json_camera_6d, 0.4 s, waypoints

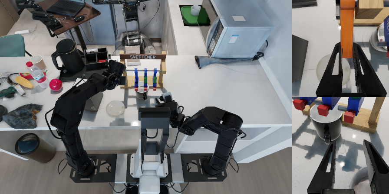R 76 9 896, -33 -58 74, 94 -28 20, 34. L -153 -94 879, -1 -19 98, 100 1 1, 14. Camera 904, 1 -55 -84
{"right": {"position": [0.076, 0.009, 0.896], "rotation": [-0.094, -0.762, -0.640, 0.938, -0.283, 0.199], "gripper": 0.034}, "left": {"position": [-0.153, -0.094, 0.879], "rotation": [0.008, -0.982, -0.188, 1.000, 0.007, 0.009], "gripper": 0.014}}

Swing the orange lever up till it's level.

{"right": {"position": [0.075, 0.010, 0.896], "rotation": [-0.094, -0.763, -0.640, 0.938, -0.284, 0.200], "gripper": 0.034}, "left": {"position": [-0.160, -0.109, 0.859], "rotation": [-0.005, -1.000, -0.004, 1.000, -0.005, 0.004], "gripper": 0.010}}
